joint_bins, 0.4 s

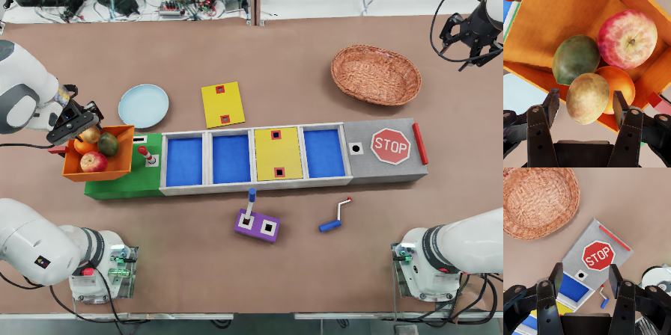R joints 17 -23 -13 -125 -5 104 57, 447 -504 391, -1 0 -100, -76 -65 1, 57. L joints -33 -42 28 -160 22 121 120, 329 512 239, 1 0 -100, -62 78 0, 59. Camera -80 9 1036, 34 2 -94, -1 -100 -2

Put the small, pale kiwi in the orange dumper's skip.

128 128 128 128 128 128 128 173 128 128 128 128 128 128 128 178
